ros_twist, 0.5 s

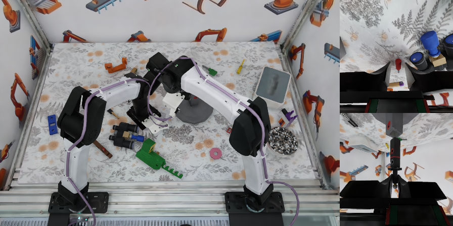R 404 -105 224, 58 -39 -72, 57 82 1, 14. L 336 106 16, -8 -9 -99, -66 75 -1, 42. Camera -177 -3 948, 50 -1 -87, 0 -100 1

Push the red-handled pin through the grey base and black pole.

right_twist: {linear: {x: 0.000, y: 0.000, z: 0.000}, angular: {x: 0.00, y: 0.00, z: 0.00}}
right_gripper: {position: 0.000}
left_twist: {linear: {x: 0.001, y: -0.001, z: 0.000}, angular: {x: 0.00, y: 0.00, z: 0.00}}
left_gripper: {position: 0.000}
